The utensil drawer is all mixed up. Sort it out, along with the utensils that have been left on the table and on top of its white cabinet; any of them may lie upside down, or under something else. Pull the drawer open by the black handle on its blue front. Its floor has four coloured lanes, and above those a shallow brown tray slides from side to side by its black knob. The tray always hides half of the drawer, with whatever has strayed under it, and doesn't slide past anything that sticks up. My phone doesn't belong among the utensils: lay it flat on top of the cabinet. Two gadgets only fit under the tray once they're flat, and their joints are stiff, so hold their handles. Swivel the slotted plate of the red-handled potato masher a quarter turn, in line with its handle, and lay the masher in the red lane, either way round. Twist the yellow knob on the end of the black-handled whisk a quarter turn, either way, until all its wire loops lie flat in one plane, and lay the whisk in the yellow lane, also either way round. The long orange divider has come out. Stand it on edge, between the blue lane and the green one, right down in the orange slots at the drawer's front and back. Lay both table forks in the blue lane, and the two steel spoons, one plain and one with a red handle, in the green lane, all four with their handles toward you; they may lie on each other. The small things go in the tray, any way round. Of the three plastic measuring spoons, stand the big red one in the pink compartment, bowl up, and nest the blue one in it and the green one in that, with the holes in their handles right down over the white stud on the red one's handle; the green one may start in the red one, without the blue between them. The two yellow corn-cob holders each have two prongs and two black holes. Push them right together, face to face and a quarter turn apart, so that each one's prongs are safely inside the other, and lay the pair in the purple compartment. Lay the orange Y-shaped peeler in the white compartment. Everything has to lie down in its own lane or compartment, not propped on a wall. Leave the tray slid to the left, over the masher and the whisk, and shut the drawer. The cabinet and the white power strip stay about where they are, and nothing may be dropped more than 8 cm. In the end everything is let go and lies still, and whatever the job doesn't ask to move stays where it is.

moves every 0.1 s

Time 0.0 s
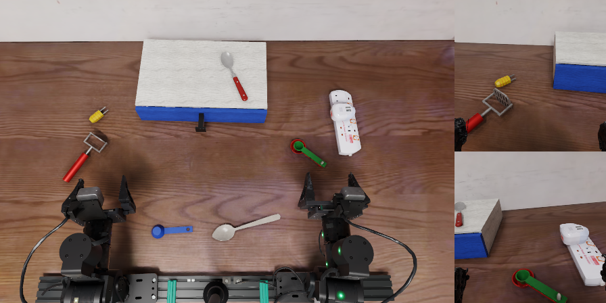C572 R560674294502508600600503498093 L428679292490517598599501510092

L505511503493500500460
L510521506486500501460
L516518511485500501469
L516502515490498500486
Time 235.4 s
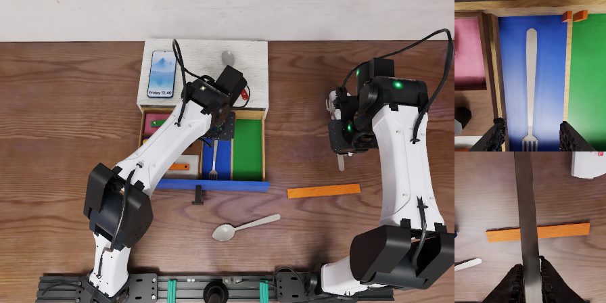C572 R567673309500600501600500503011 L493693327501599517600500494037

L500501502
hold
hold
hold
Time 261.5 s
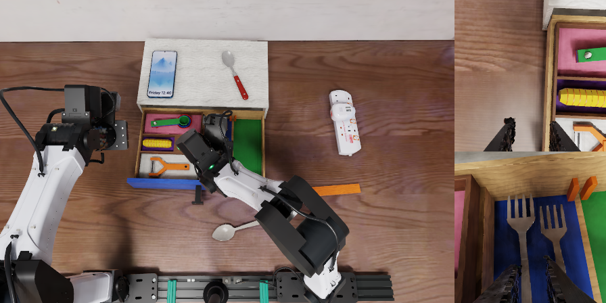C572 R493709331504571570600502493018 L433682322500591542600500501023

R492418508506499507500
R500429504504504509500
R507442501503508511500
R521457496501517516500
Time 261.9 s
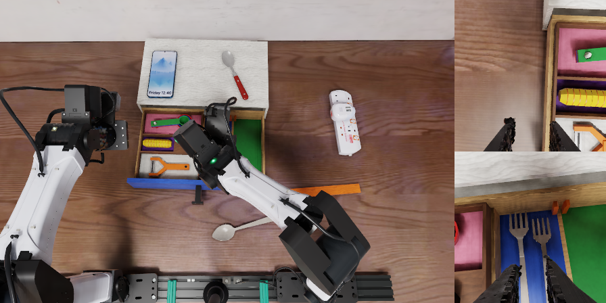C572 R495694328506573568599502490018 L433682322500591542600500501023

R533467494500525521500
R549476486497535524500
R565489476492541524500
R572499469490544524500
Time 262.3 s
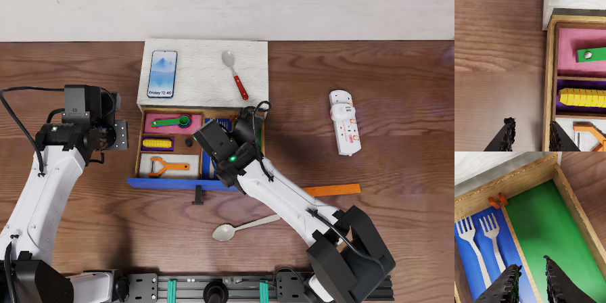C572 R513692321518580557590511457018 L433682322500591542600500501023

R571502467489546524500
R570502465490546523500
R568502465490546523500
R565506463490545521500
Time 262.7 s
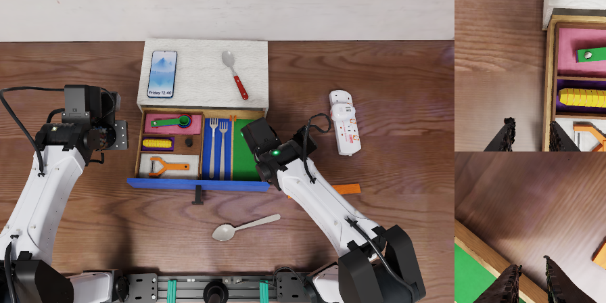C572 R541697308528591530556510418018 L433682322500591542600500501023

R563509462489544520500
R551509464489538517500
R542507467490532515500
R524501478495522512500
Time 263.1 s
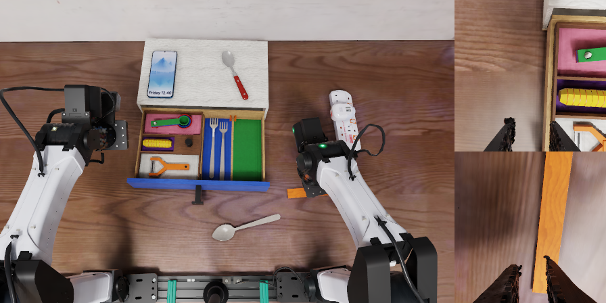C572 R560702296524597504517500402018 L433682322500591542600500501023

R513497485498515510500
R503494494501508507500
R499493498503505505500
R498492500503503504500
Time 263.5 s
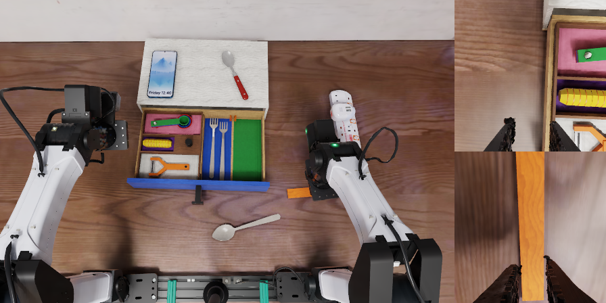C572 R563703293520598499510497401018 L433682322500591542600500501023

R499492501504503504500
R499492501504503504500
R499492502504503503500
R499493502503502503500
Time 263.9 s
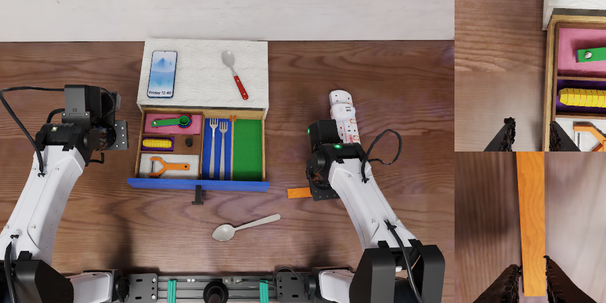C572 R563702293519598501509499400018 L433682322500591542600500501023

R499496501
R500498501
R500498502
R500498501
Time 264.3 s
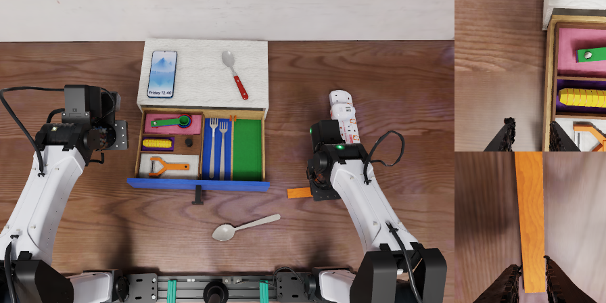C572 R562701293517599501507500400018 L433682322500591542600500501023

R500499502
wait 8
R501512494497500499530
R502525487493500499530
R502536486493500499514
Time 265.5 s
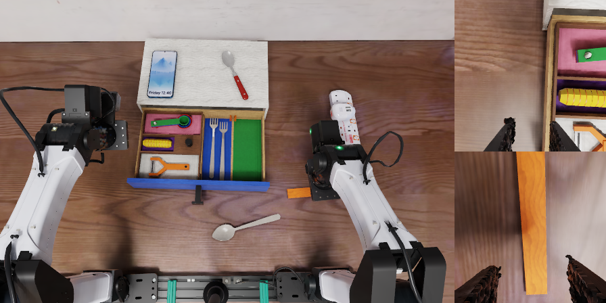C572 R562704293517599501507500400047 L433682322500591542600500501023

R502544487494500499500
R502538492497500499500
R501532494498500499500
R501523494
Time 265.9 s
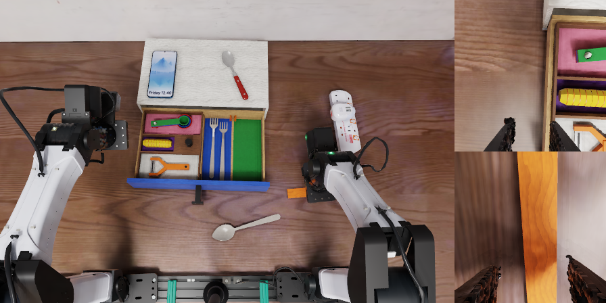C572 R562713294517599503507502400047 L433682322500591542600500501023

R501518493497500499500
R501514491
R501512490497500499500
R501511488496500499500
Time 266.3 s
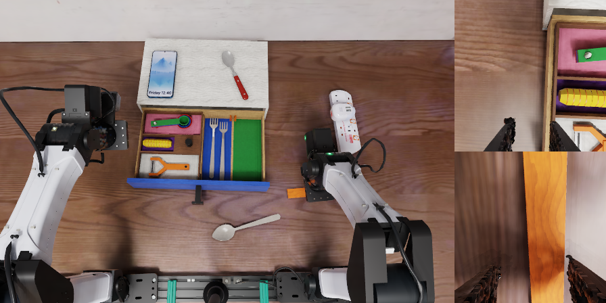C572 R562714295517598505507503400047 L433682322500591542600500501023

R501510489496500499500
R501510489496500499500
R501510489496500499500
R501508491496500499500
